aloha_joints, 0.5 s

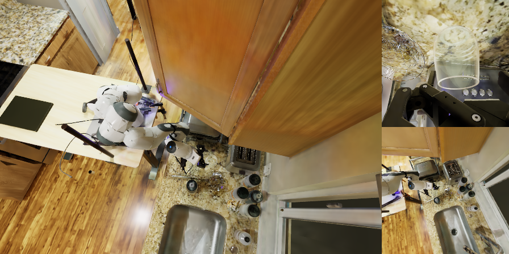R joints 108 -48 -134 -136 -8 199 -49, 585 -178 105, 64 15 -76, -21 98 2, 85. Camera 542 -507 1355, -9 39 -92, 98 22 0
[1.882, -0.841, -2.342, -2.373, -0.134, 3.469, -0.859, 1.00]

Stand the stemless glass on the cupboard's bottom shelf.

[1.974, -0.916, -2.400, -2.280, -0.121, 3.501, -0.883, 0.99]
